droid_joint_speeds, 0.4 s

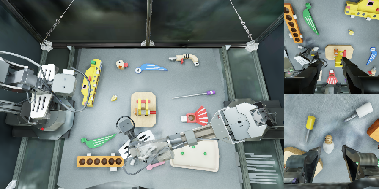R joints 15 40 -22 -15 67 80, -109 65 34, 21 15 -97, -54 84 2, 43. L joints -1 -39 19 0 91 -1, 3 272 314, -1 -31 -95, 100 1 -1, 33. Camera -146 29 828, 32 1 -95, 1 -100 0

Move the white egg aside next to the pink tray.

[-0.01, 0.02, 0.01, -0.01, -0.02, 0.01, 0.28, 0.00, 0.00, 0.00, 0.00, 0.00, 0.00, 0.44]
